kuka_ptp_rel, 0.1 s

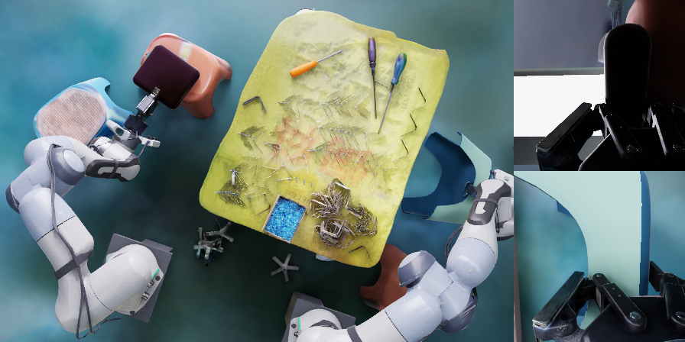R joints -32 83 -9 -58 37 139 122, 601 -718 -206, 20 16 -97, -4 -98 -17, 56. L joints 55 87 -13 -98 -114 100 100, 554 468 -188, 97 -24 0, 0 0 -100, 38. Camera 410 51 1592, 0 0 -100, 33 -94 0

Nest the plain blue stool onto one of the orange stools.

R: PTP_REL {A1 -0.01, A2 0.09, A3 -0.04, A4 0.22, A5 -0.23, A6 -0.27, A7 0.28}
R: GRIP(14.2)
L: PTP_REL {A1 0.01, A2 -0.10, A3 0.01, A4 -0.13, A5 -0.04, A6 0.07, A7 -0.07}
L: GRIP(0.0)
